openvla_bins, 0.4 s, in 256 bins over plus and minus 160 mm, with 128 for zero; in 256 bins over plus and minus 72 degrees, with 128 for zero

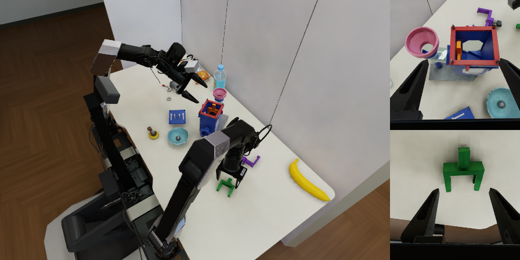R 121 192 851, -7 78 62, 86 36 -36, 69. L 21 -151 927, 79 57 23, -37 74 -56, 95. Camera 831, 0 -64 -77

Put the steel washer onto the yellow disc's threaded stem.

128 128 128 128 128 128 184 110 107 153 134 113 132 251
